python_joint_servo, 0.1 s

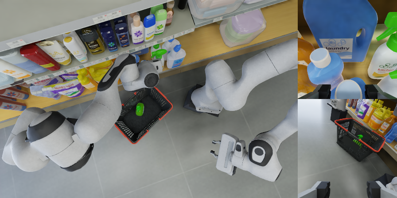R joints 44 -46 94 -154 12 120 139, -297 -390 165, 47 57 -67, 88 -36 31, 45. L joints 117 -45 -124 -112 7 150 -41, 276 -131 178, 65 1 -76, 1 -100 0, 44. Camera -106 -70 1062, 18 -5 -98, -25 -97 0
right.servo_j([0.764, -0.807, 1.637, -2.686, 0.202, 2.093, 2.420])
right.gripper.move(0.045)
left.servo_j([2.050, -0.784, -2.166, -1.961, 0.130, 2.618, -0.708])
left.gripper.move(0.044)

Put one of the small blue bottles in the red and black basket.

left.gripper.move(0.030)
